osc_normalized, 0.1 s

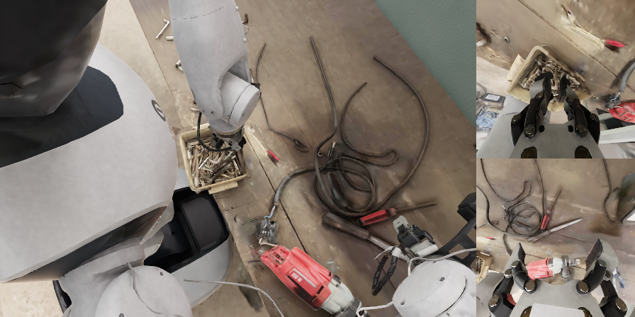R 460 -348 220, 55 14 -82, 26 -97 1, 120. L 247 38 61, 1 5 -100, 55 -83 -3, 13. Camera 145 -233 775, 14 30 -94, 91 -42 0

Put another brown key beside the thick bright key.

[0.000, 0.000, 0.000, 0.000, 0.000, 0.000, -1.00, 0.001, 0.000, -0.013, 0.000, 0.000, 0.000, 0.79]
